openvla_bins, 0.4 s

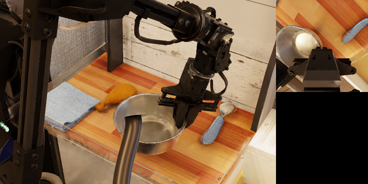R 71 44 697, -25 78 57, 96 12 25, 4. Camera 551, 0 -78 -63

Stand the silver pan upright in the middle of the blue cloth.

102 121 138 128 150 146 0
